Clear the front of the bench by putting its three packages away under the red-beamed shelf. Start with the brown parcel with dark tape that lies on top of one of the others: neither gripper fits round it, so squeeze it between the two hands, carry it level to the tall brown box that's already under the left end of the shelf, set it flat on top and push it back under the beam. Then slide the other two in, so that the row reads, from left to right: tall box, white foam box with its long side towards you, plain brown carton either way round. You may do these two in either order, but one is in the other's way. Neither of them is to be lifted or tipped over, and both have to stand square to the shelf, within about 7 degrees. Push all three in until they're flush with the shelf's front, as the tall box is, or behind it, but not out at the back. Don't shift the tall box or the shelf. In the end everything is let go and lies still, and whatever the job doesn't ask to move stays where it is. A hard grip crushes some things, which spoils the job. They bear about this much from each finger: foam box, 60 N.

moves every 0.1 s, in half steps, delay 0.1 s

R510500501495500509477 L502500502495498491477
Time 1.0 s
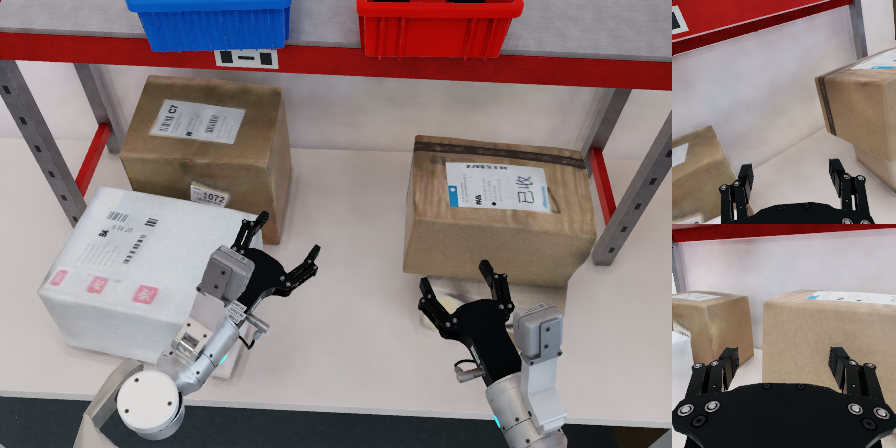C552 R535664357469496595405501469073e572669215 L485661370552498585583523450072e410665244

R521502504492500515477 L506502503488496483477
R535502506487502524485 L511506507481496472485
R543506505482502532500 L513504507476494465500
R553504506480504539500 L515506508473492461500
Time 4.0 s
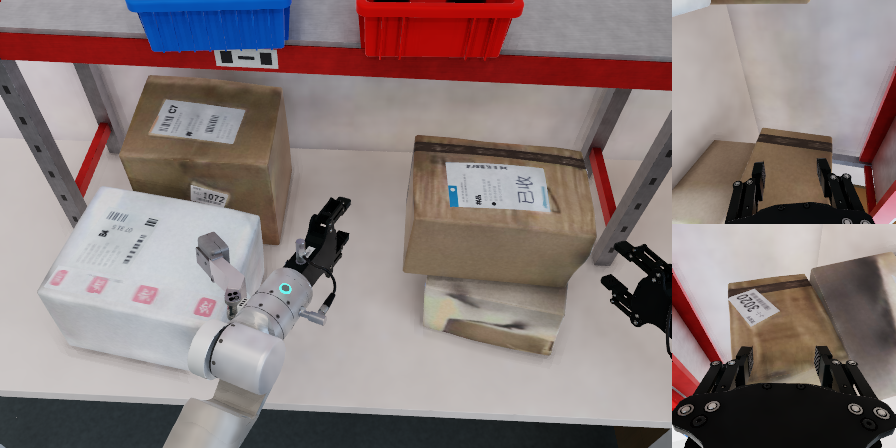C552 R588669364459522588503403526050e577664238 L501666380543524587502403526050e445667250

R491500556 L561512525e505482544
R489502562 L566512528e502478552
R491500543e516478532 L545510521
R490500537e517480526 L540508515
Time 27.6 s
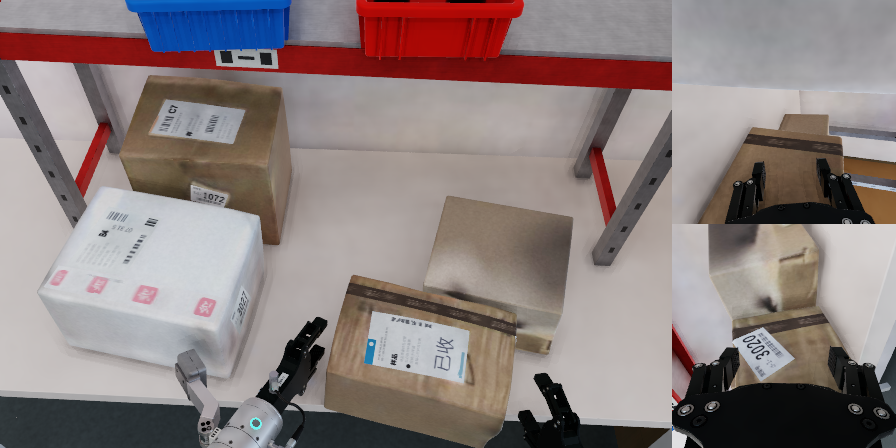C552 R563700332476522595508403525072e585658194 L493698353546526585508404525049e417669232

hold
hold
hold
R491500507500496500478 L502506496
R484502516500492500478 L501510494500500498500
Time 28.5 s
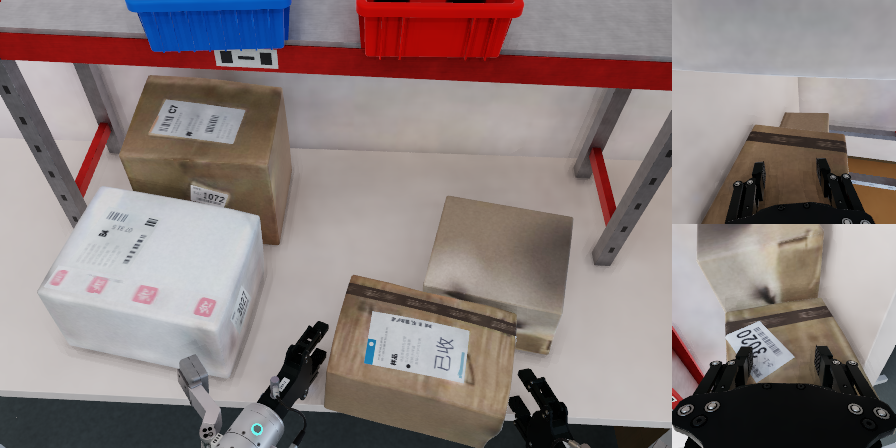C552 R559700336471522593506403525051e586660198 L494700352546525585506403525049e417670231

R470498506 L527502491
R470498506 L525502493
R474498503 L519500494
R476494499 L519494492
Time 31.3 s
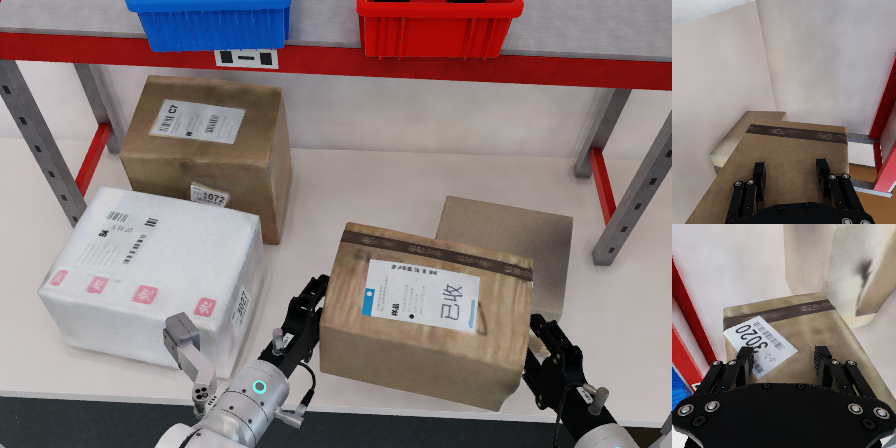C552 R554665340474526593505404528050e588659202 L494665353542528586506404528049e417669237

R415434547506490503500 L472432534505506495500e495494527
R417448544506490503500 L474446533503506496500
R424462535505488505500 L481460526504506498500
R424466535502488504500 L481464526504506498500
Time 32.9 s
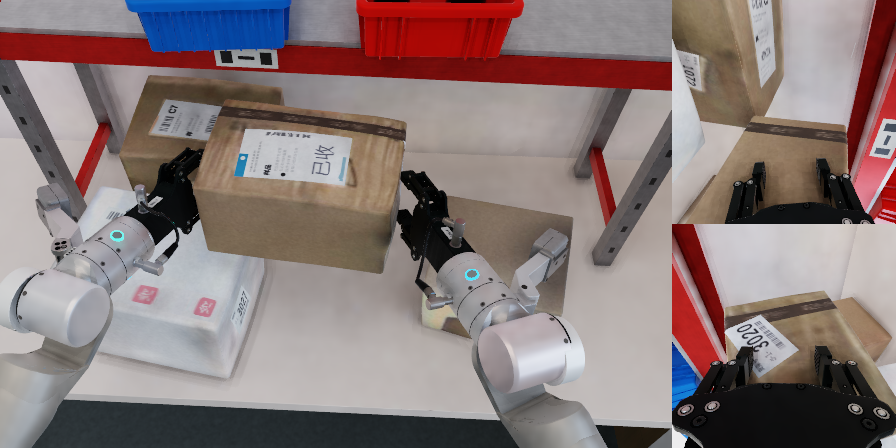C552 R518646375466524591504404527050e568664247 L457646383539527588504404528049e407660255

R407478533502486504500 L483478526503508496500
R409478527504488502500 L485480526503508496500
R404478526504488502500 L485480526503506496500e506492519
R401480530504486503500 L483480526503508496500e509492521
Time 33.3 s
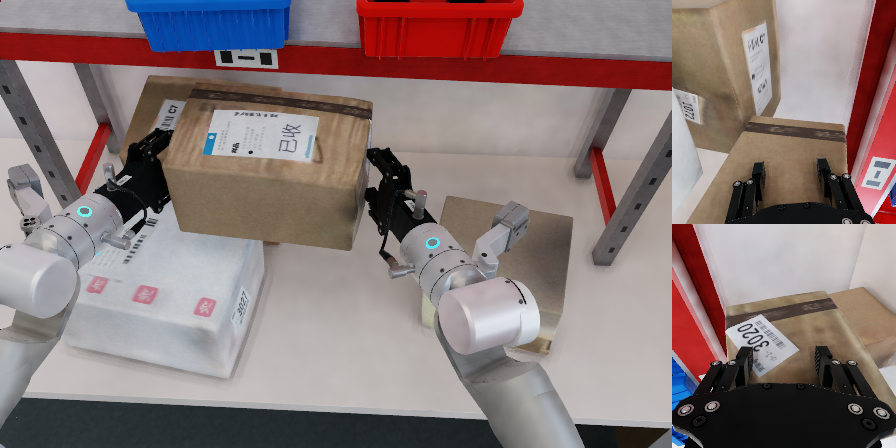C552 R507645384464524590504404527050e561660257 L446645391538527588504404528050e405657260

R406480525504486503500 L489480524503508496500
R404480526504486503500 L491482525503506496500
R399478528504486503500e470462550 L487480530505506495500
R400476522504486502500e477460547 L491478527505508495500
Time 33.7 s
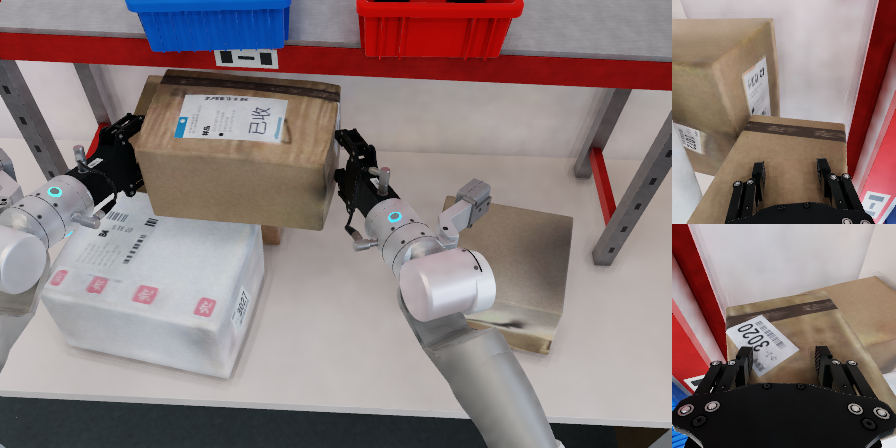C552 R499646391462524590504404527050e555657264 L437645397537528589504404528050e405655263

R402474524504486502500 L493478529503508496500
R399476530504486503500 L492478535503508496500e512482535
R400476524504486503500 L496478533505508495500e516484532
R405476528504488502500 L503482538505508495500
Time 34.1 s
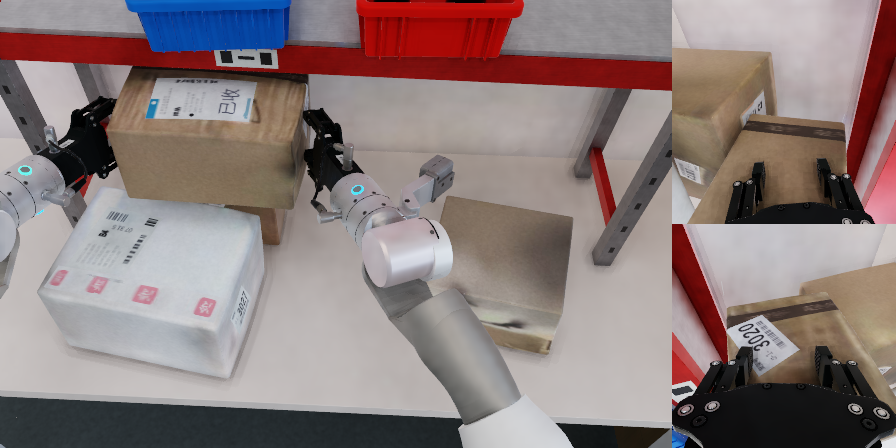C552 R489646400461524589504404527050e550649272 L427645404536528589504404529050e404650269

R407480531504488502500e463440545 L511484541505510495500
R411478527504488503500e467438542 L515482539504510498500
R421484516504488502500 L528490529504510498500
R424488505504488502500 L531494524506510497500
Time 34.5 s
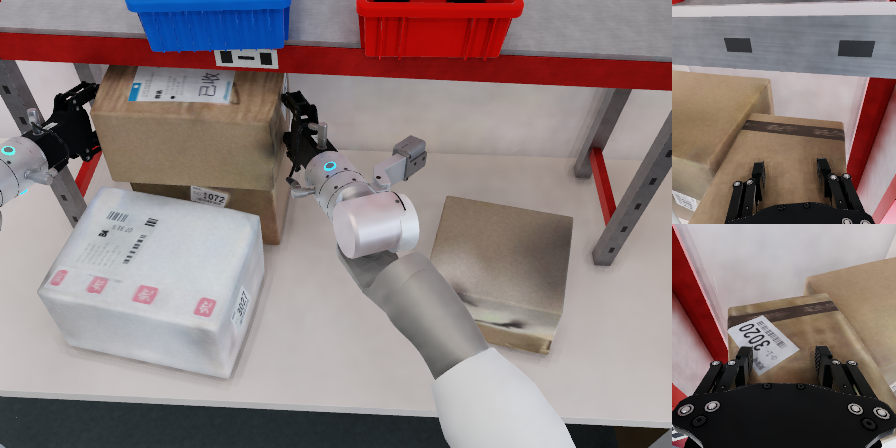C552 R482647409461524589504404528050e545639279 L420646412535528589503404529050e405645275

R427490499504488502500 L536498518505510495500
R429490496504488503500 L538496514505510495500
R432490490502486504500 L543496507504510498500
R438492483502486502500 L549500502502510498500
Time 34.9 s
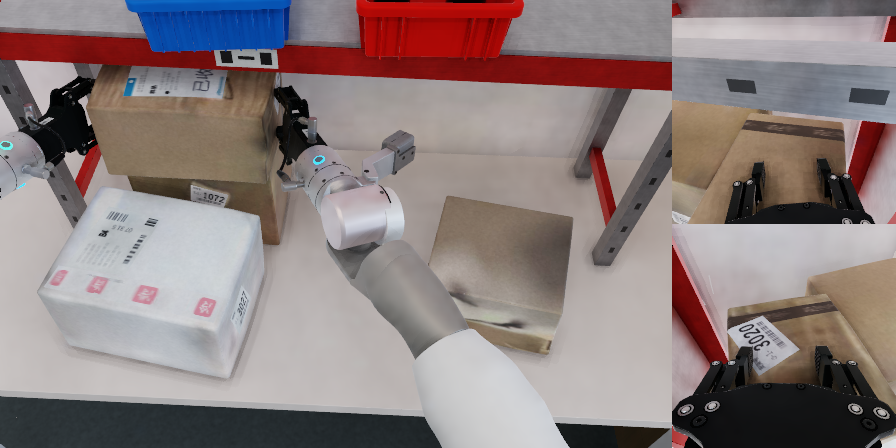C552 R480649413462523589504404527050e540634282 L417647416535527590503404527050e405642278

R439492479502488502500 L550502498504510498500
R439496477502488502500 L550506498504510498500
R441500477502486502500 L552510498502512496500
R441506477502486502500 L552514496502512496500
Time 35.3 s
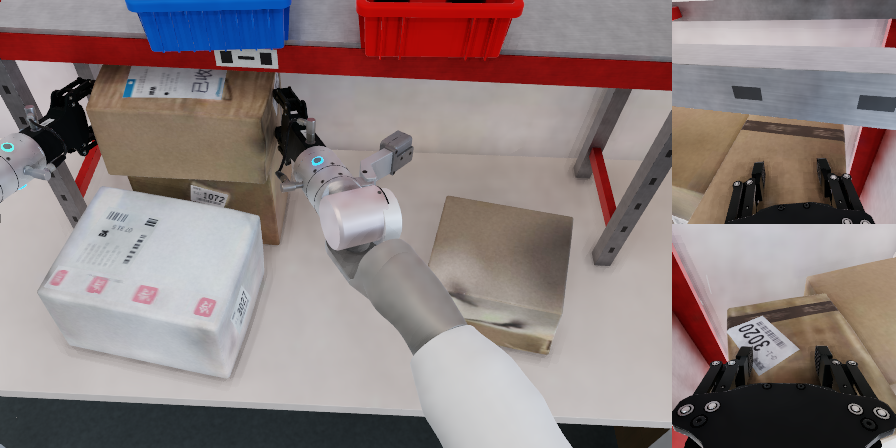C552 R479649414461523589504404526050e540633283 L417648417535526590503404527050e406642278

R441502477500488502500 L552512496500510498500
R441500477500488502500 L552510494500510498500
R441500475500488502500 L554510494500510498500
R441500475498486502500 L554510494500512498500
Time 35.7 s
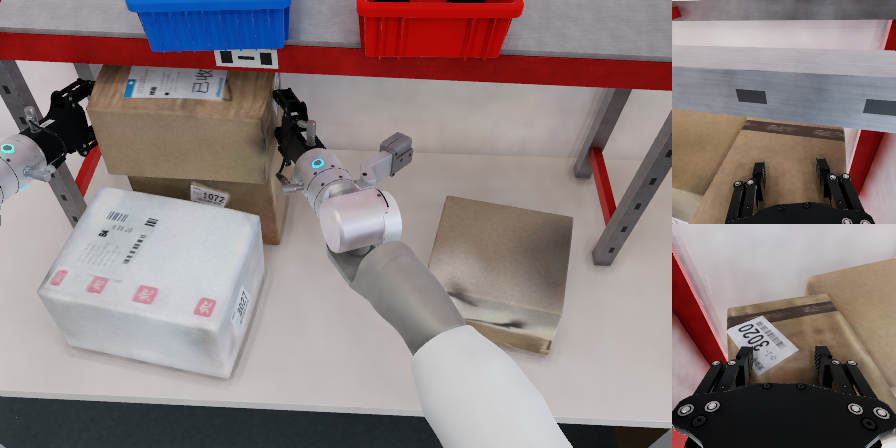C552 R479650414462521590504403525050e540633283 L417648417535525590502403526049e406642278

R434500472498484500500 L550510494500510498500
R438498473500486500500 L550510494498510498500
R436498471500482500500 L548512494498510498500
R442498473500484502500 L548510494500510498500
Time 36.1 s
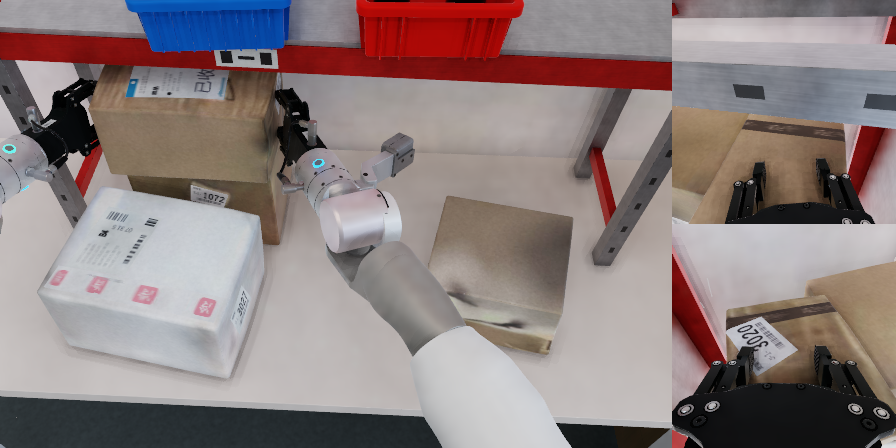C552 R480650414462522590504403525049e540633283 L418649417535525590502403526049e406642278

R442498473500486502500 L548510494500510498500
R443498475500486502500 L548510494500510498500
R443496475498486502500 L548510494500510498500
R443496477498486502500 L548510494498510498500
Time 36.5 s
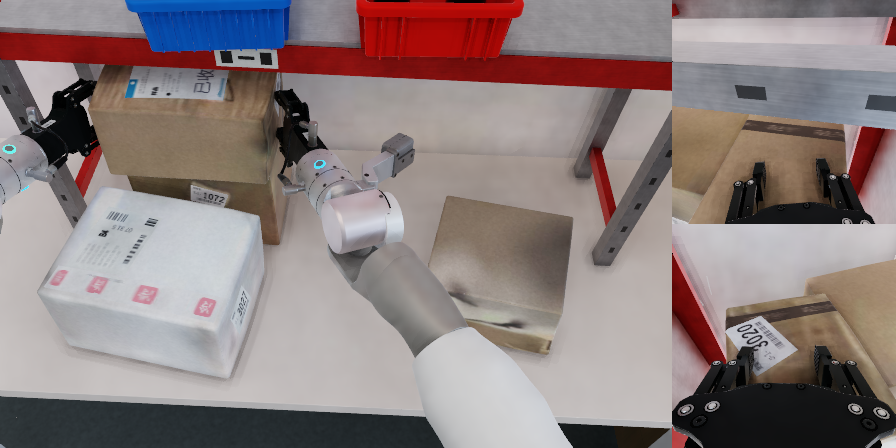C552 R480650414461522590504403525049e541634282 L418649417535524590502403525049e406642278

R460496473500486502460 L530510494498510498460
R480496470500488502460 L511510495500510498460
R497498472500490500462 L493502495502510498463
R516502480500492500480 L476488499504506498481
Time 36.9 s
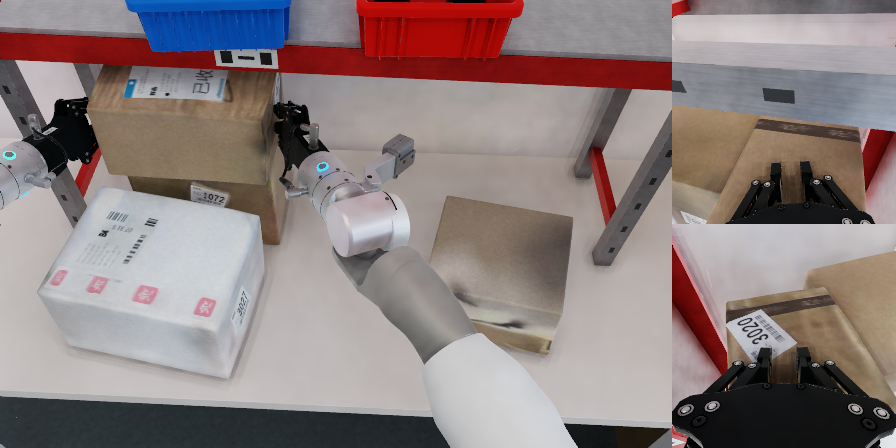C552 R479649410457522587503403526005e545637281 L418652416540526588503404527004e405642277

R544508479500498498500 L463490478502498500496
R566516476497504494500 L460504452500492502500
R581524466497506492500 L469510427500490504500
R594524458497506492500 L475512412500490504500
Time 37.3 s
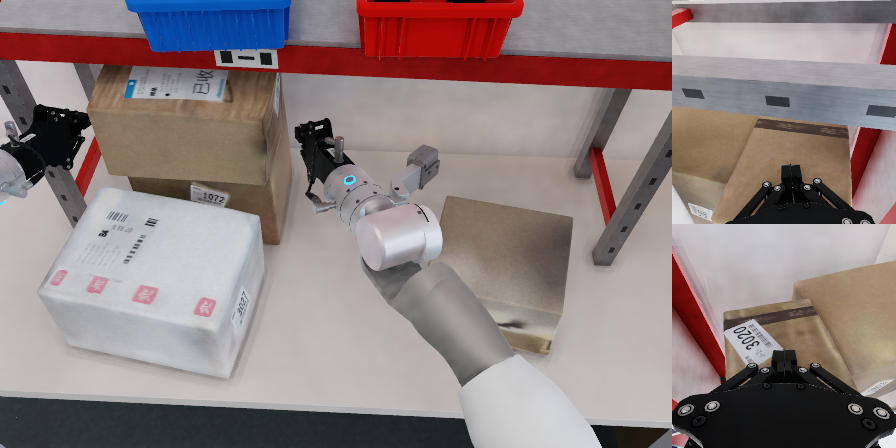C552 R488652406458524587501404527000e553642277 L412650410537525589502403526000e402645272

R603530455495506493500 L504512417502490504500
R601528456497504492500e560542446 L528512430502492502500e511554428
R601528456497504490500e554538443 L567514452500492502500e536550451
R603528455495506493500 L587512469500490502500
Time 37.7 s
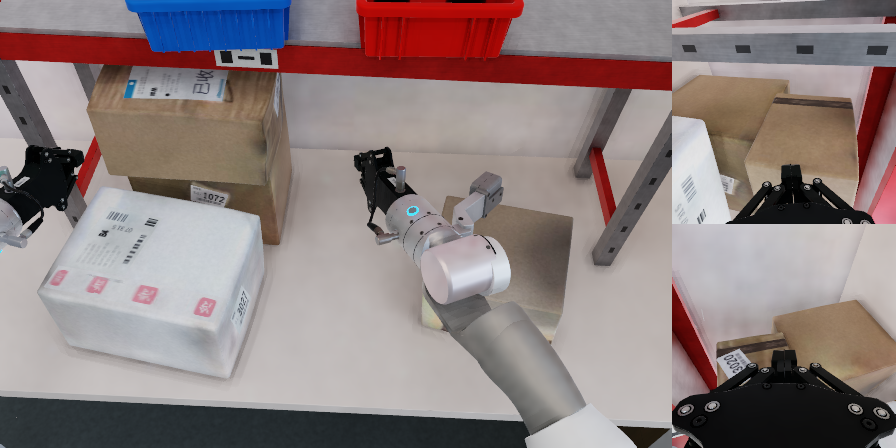C552 R509658398463529588496405530000e568650268 L414653396530525592502403525000e401655258

R604528457495508493500 L607508483502492502500
R601528456497506492500 L608508493502492502500
R601528456497506490500 L600506496502492502500
R605530455495506491500e545512440 L590504497502492500500
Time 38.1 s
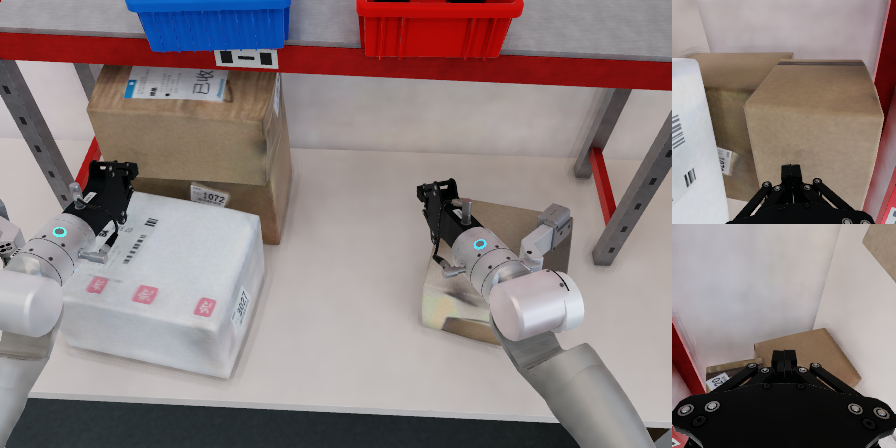C552 R531663389469534589492406533000e580654257 L433655393522525594502403525000e411662254

R601528456495506491500e539512441 L572504499500494500500
R605530455495506491500 L564500500500496500500
R605528455495506491500 L534496516
R607526455495506491500 L518496530
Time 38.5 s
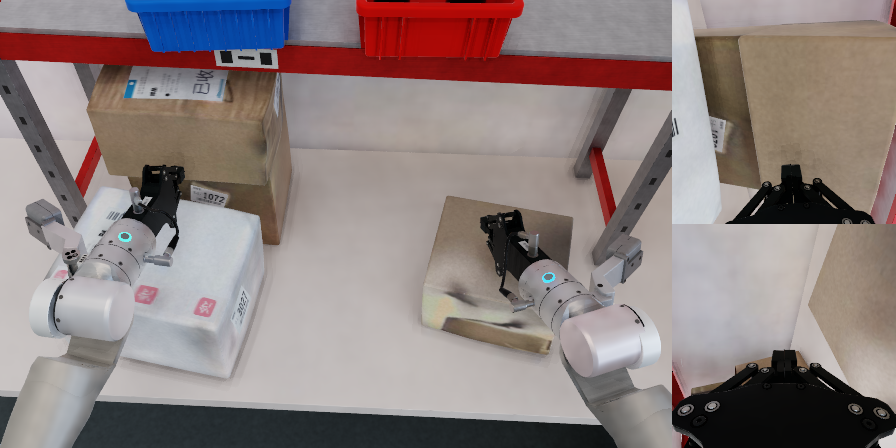C552 R552669380475539589487408537000e589654245 L447656393518525595502403525000e419664256

R604526457497506490500e531496444 L501498542
R602526457497506490500e524498445 L503498544502498502500
R590532461495506493500 L503500544
R582532464497506492500 L503502544
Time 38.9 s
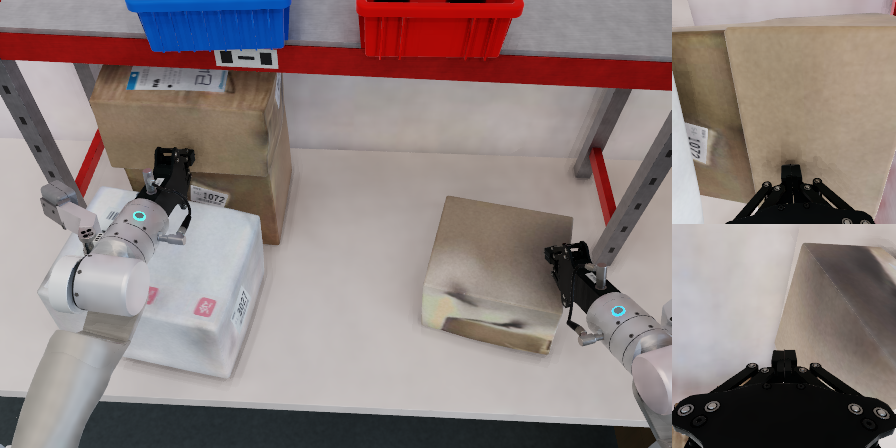C552 R573675371482543588483410541000e596653234 L449655401517524596502403524000e421661262

R561538470497504494500 L503500542
R547542476496504497500 L503500540
R530536484e492510485 L502500532500498500500
R521530489498502496500e489514489 L501500524
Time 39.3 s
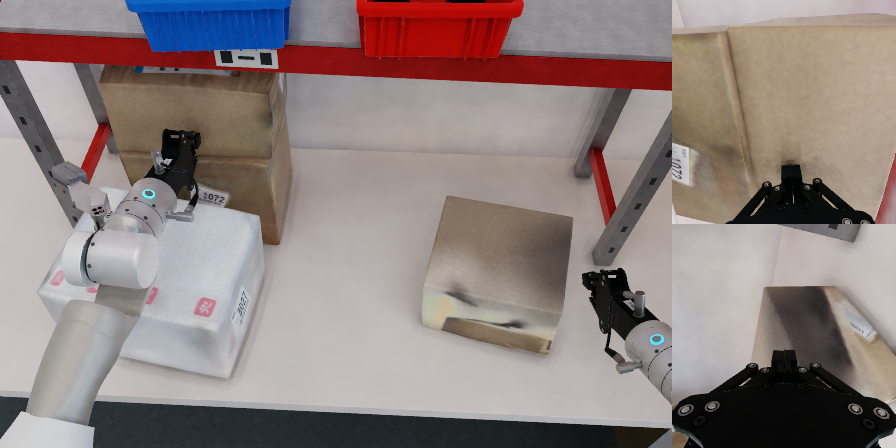C552 R585682366486546588481412543000e600651228 L449656409517524596502403524000e424658269

R507518495 L503496512
R500506498 L500498504
hold
hold
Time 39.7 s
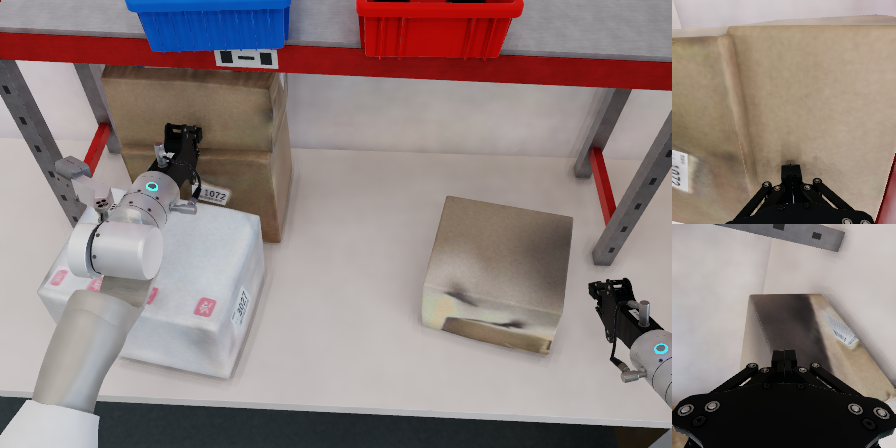C552 R587685365488547587480413544000e598653227 L449656411516524596502403524000e425657271

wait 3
L504498485
L506500469500502500500
L542518461494508499500
L570532461490514497500
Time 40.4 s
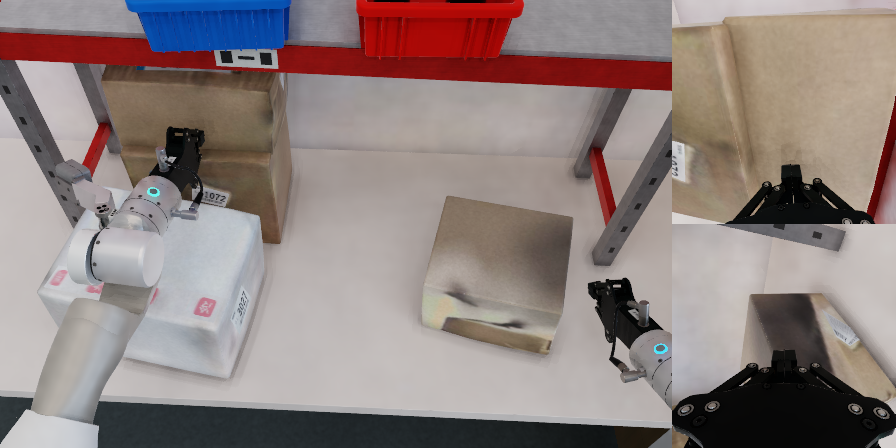C552 R587685365488547588480412544000e598653227 L452656408518524595502403524000e425658269

L600536462489520495500
L604538461488520497500
L608538463488520497500
L608536463489520495500
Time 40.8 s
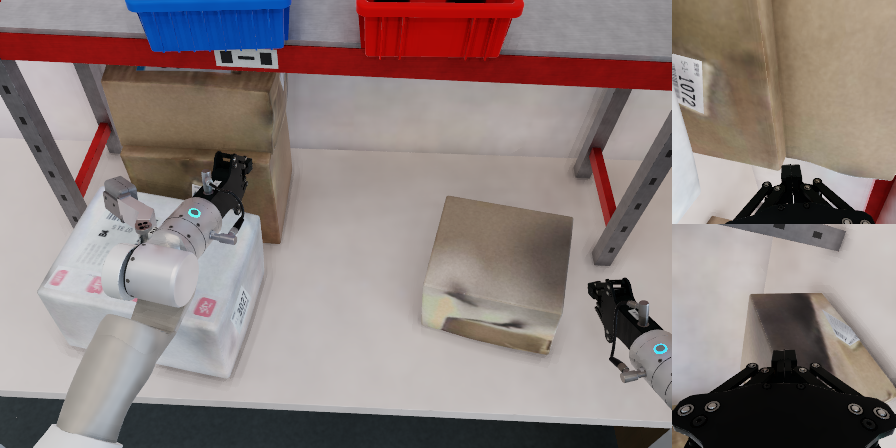C552 R587685365488547588480412544000e598653227 L473662400532531590504405532000e429660266

L608540463487520495500
L606544463486520498500e511496509
L607540465488520497500e510492513
L603538467490520499500
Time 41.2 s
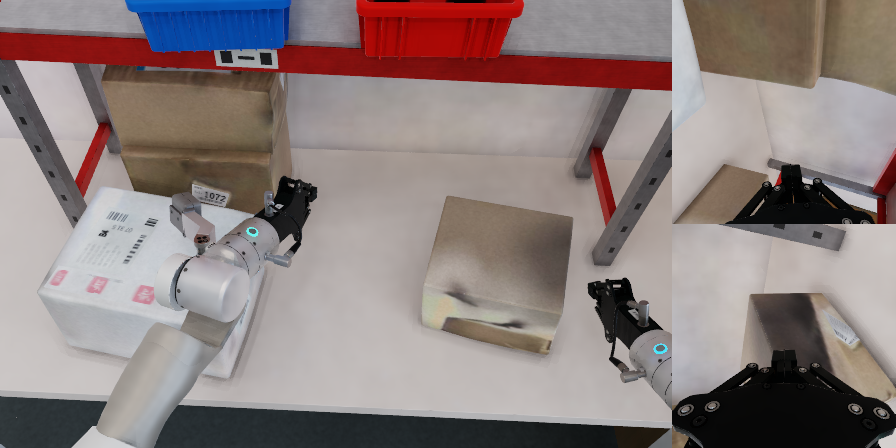C552 R587685365488547588480412544000e598653227 L493669394543537582506408538000e433660267

L605538465488520497500
L607538465488520497500
L591542469490518497500e517486520
L577546473490516497500e509484521
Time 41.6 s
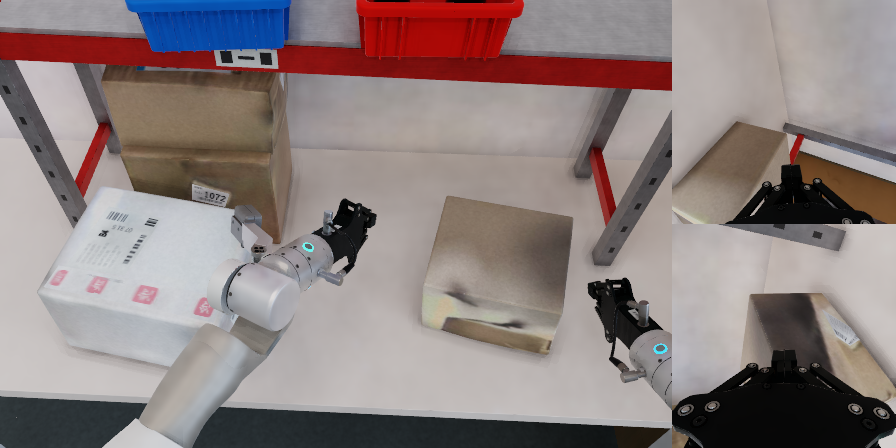C552 R587685365488547588480412544000e598653227 L517677386557542571510411545000e439658270

L546552482492514503500
L533550486494512501500
Re492508499 L517546490494508499500
Re492508499 L509540493494506499500
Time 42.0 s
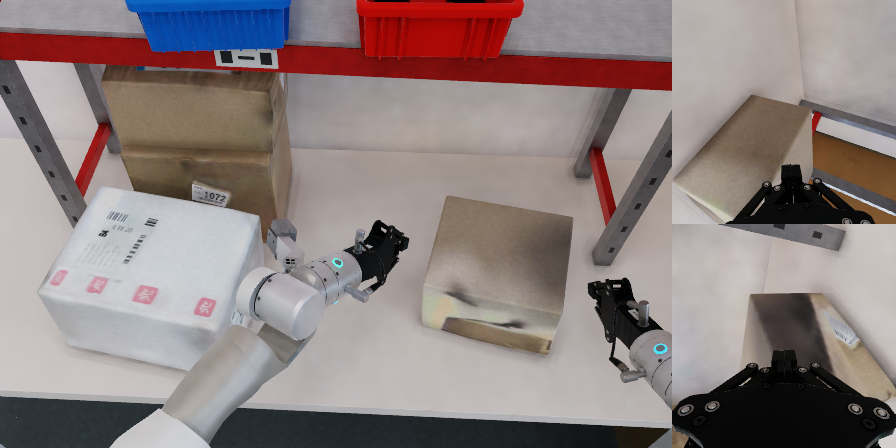C552 R587684365488547588480412544000e598653227 L525686383563545564514413547000e441656272

L504522498e489492511
L500508498e487494510
L494504501
L496504500
